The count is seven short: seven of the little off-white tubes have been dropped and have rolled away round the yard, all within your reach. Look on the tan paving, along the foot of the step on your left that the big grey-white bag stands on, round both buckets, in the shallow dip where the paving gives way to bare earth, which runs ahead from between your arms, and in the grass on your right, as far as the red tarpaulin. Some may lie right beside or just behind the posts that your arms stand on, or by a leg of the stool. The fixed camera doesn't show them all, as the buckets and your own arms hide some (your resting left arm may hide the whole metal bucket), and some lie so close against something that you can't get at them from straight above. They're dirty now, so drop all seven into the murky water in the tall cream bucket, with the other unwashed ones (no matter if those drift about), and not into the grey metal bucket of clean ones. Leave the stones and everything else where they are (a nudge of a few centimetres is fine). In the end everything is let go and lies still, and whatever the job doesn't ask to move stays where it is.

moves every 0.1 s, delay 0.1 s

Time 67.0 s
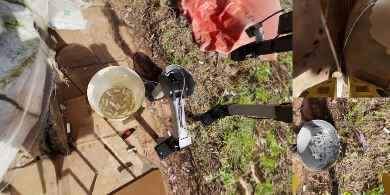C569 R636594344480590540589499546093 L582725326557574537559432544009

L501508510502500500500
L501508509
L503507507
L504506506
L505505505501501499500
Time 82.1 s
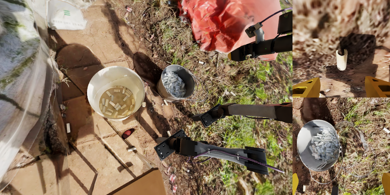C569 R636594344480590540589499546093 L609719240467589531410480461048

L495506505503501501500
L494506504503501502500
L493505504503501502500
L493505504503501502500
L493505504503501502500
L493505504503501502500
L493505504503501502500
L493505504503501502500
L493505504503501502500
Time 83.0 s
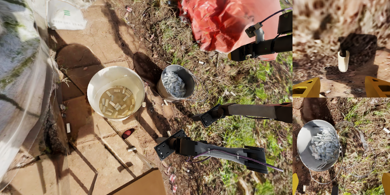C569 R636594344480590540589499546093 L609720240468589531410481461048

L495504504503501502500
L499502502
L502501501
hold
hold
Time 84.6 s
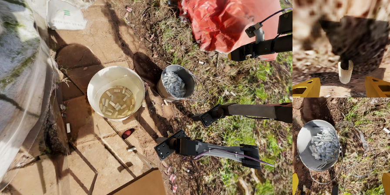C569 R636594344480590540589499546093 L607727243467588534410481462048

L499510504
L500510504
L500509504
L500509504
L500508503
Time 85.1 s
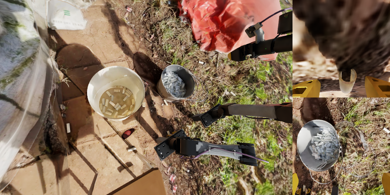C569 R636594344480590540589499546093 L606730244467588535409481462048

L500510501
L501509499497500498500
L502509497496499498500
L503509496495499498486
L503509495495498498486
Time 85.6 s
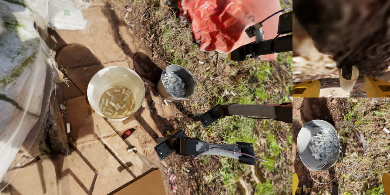C569 R636594344480590540589499546093 L606730246468586539409482463045

L501508495495498499478
L497508493494499500485
L496507493494499501492
L495506493494498501500
L495506492493498501500
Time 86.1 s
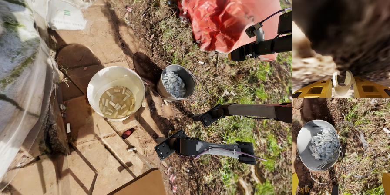C569 R636594344480590540589499546093 L607731247470587540408485463021

L495506492493498501500
L495506492494498501488
L495506492494498501488
L495506493494498501493
L495506493494498501494
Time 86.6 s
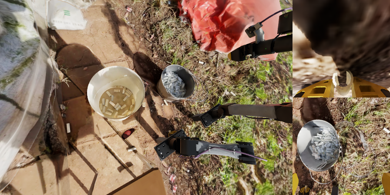C569 R636594344480590540589499546093 L607731247470587540408485463016

L495506493494498501494
L496494488494498501485
L496481484494498501490
L507464479495495500490
L519449477499492500490
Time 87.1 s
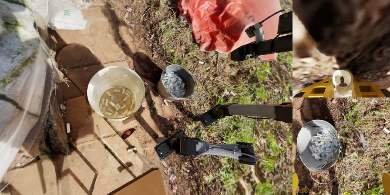C569 R636594344480590540589499546093 L607729246470587538408484464016

L531443480503486498490
L529442484507481499490
L520437490509477501490
L513431494510475503490
L506423500509475502490
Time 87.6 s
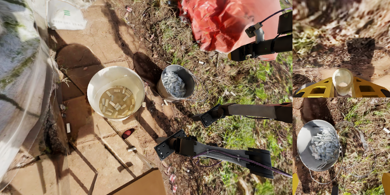C569 R636594344480590540589499546093 L625710239474589538413496451016

L501419504508476501490
L491416511506476501490
L484416517505476500490
L474419522502476500490
L468421523500478499490
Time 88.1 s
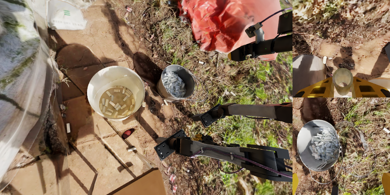C569 R636594344480590540589499546093 L630682241472589536429506429016

L460428525499479499490
L453434524497480500490
L449446522496481502490
L448455518495484503490
L445460517494485504490
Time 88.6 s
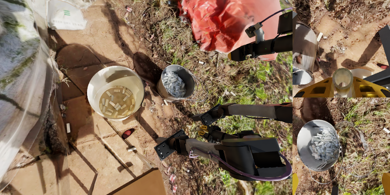C569 R636594344480590540589499546093 L621657253472592529453513413016

L442460518493485504490
L444464516493486504490
L450467512494488504490
L458469510494491503490
L460470511495491502490
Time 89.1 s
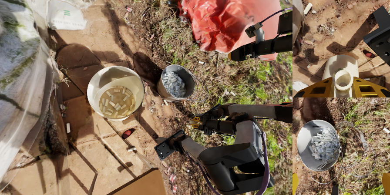C569 R636594344480590540589499546093 L602645263465592516477508403016

L459470512497491502490
L459471511498491502490
L459472511498492502490
L459473512498492502490
L459473512499492502490
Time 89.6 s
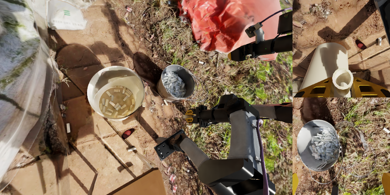C569 R636594344480590540589499546093 L586636270461592505497504400016

L459474511500493502490
L459475510500493502490
L459477510500493502490
L459478510500493501490
L459479511500494501490
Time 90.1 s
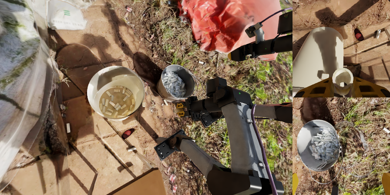C569 R636594344480590540589499546093 L570629276460592499516506401016

L460480512501494500490
L461481515503494499490
L460482517505494499490
L460484520507494499490
L460485521510495498490
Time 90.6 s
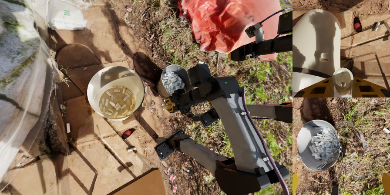C569 R636594344480590540589499546093 L553623279461592491532504405016

L460486523511495497490
L460487523512495496490
L460490525513494495490
L459493525514494494490
L459494525515494494490
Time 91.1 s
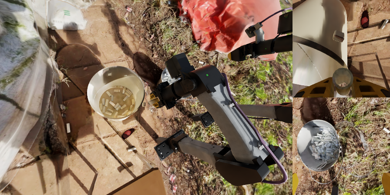C569 R636594344480590540589499546093 L535620283466594491545508411016

L459498525516494493490
L459502526517493492490
L460505526517493491490
L462510527517493490490
L464513526518493489490
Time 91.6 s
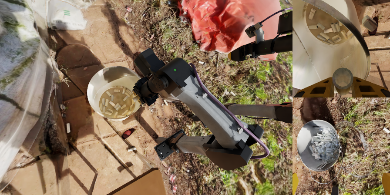C569 R636594344480590540589499546093 L519624287478597497559511420016

L467518525518493488490
L469521524518493487490
L475519524517494489490
L480515523516496491490
L485508521514497493490
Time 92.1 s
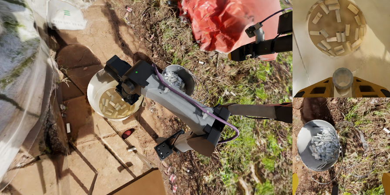C569 R636594344480590540589499546093 L508635291495600505571507430016

L486504519513497495490
L485505517513497495490
L486507515512496495490
L486507515512496496490
L487505515511497497490
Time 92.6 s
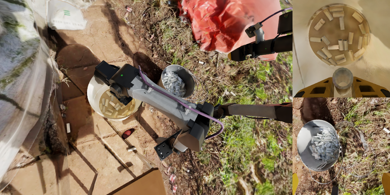C569 R636594344480590540589499546093 L504642293504599512575505434016

L488502515511497497490
L488500514510497498490
L488500513510497498490
L489500512509497498490
L489500512509497498490
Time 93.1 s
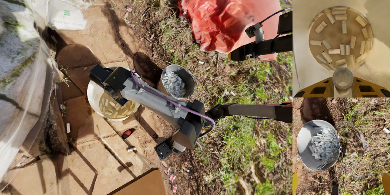C569 R636594344480590540589499546093 L502645294508598516577504436016

L490498512509497499490
L492496511508498500490
L493494510508498500490
L493493510507498500490
L493494510507498501490
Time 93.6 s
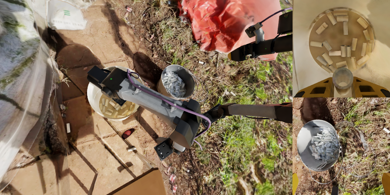C569 R636594344480590540589499546093 L501647295510598518577503437016

L493494509507498501490
L494494509507498500490
L495494509507498500490
L495494509507498500490
L495494508506498500490
L495494508506498500490
L494494508506498500490
L495494508506498500490
L495494508506498500490
L495494508506498500490
L495494508506498500490
R506503500498504500500 L495494508506498500534
R511507500496507500500 L495495507506498500534
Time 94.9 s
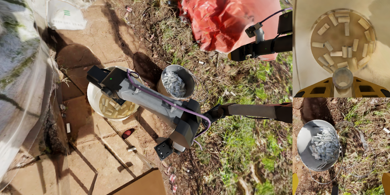C569 R636594344480590540589499546093 L501646296510598519578504437019

R522513500493514500500 L497491510506496501526
R530519500489520500500 L501487513505494501500
R535525498486523500500 L505477520506489502500
R535527497484524500500 L509467527508486503500
R536529496484525500500 L512458533510483505500
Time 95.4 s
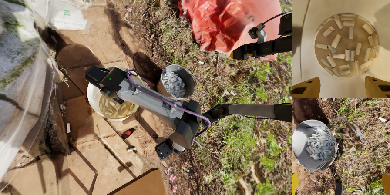C569 R645597345486592537596503529093 L500645298510597524582506444048

R536529495484525500500 L513449536512482506500
R538528493484525500500 L512444535513481507500
R538528493484526500500 L511445534514480506500
R538528493484526500500 L512449535514479506500
R537529492484526500500 L512451536514479506500
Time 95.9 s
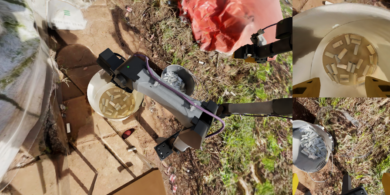C569 R659605346494596526600507497093 L505633310501594533592512462048

R538529491485526500500 L513454539514478506500
R538528490485526500500 L512456539514477507500
R538528490486526500500 L511463541513476508500
R537528491486526500500 L509469542513476509500
R538529491487526500493 L508480542511476509500
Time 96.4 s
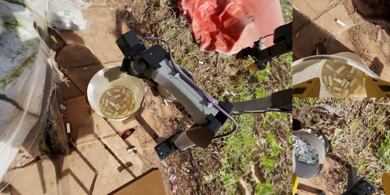C569 R673614345498599514593507465093 L513625324492591541598515485048

R538528492487527500493 L506489540510477510500
R539528492488527500492 L504500537508477510500
R539528493489527500495 L503510535506478511500
R539528492490527500493 L501520533504478511500
R539528492491527499495 L499528532504479510500
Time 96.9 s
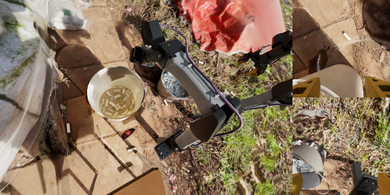C569 R687623344498600503576503436082 L520625339477587544597523507048

R539528492491527499494 L498534528504479510500
R539529491491528500500 L496533526505479510500
R539530491492528500493 L495532525507478510500
R540528492492528499495 L495531524509478510500
R540527492493528498493 L495534520510478509500
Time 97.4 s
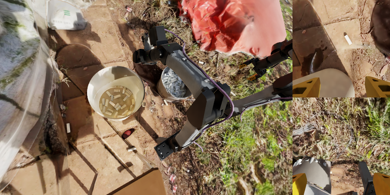C569 R702633343496600496550498414072 L524641348464586537592528526048

R540526493494528498495 L495535518510479508500
R541525493495528497493 L493535516512479507500
R542524493496528497495 L493535514513479507500
R542524493496528497493 L493535512513479506500
R541525493496528497495 L493535512514479506500
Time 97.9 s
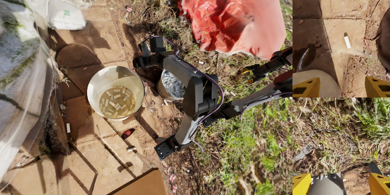C569 R716644341494600493519495402061 L524658352454583532584528547048

R540526492496528497494 L492535511515480506500
R539527492497528497500 L492536509515480506500
R539528491497528497493 L492536508515481506500
R540529491497528497495 L492535509516482506500
R539530491497527497500 L492535508516483506500
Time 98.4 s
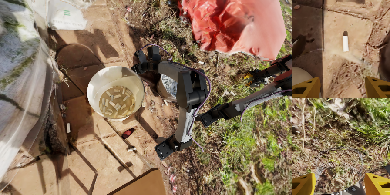C569 R731653339495600495485494401051 L523676354448580530572522566048

R538531490497527497500 L491535508516483506500
R536532490498527497500 L490533508515485507500
R536532489498527497500 L489532508514486507500
R535533489499527496500 L488523509513489507500
R535535490499526496500 L487514511512491507500
